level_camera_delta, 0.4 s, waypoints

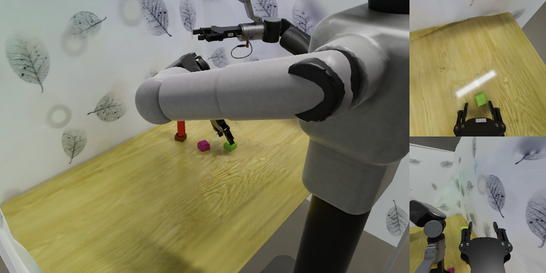R -16 295 1063, -96 1 -29, -29 1 96, 58. L 69 588 909, 36 92 13, 46 -6 -89, 58. Camera 632, 0 54 84, 100 0 0

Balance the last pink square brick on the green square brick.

R500500500500500500499 L426500495490499534499
